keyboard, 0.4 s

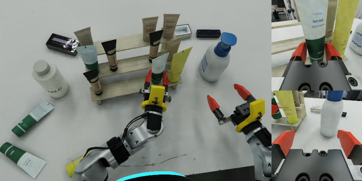R 253 550 243, -38 18 91, 92 1 39, 87. L 64 542 301, 13 3 99, 99 2 -13, 35. Camera 639, 0 91 41, 100 0 0

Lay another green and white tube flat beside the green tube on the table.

L> x8
